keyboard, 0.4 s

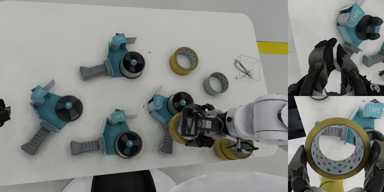R 303 693 104, -44 90 4, 9 0 100, 100. L -190 728 135, 28 85 44, 93 -35 9, 0. Camera 848, 23 94 26, 97 -24 0

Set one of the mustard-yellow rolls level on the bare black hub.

R> a105 f11 w22 e4 x40 L> a8 r6 w7 k3 q4 l1
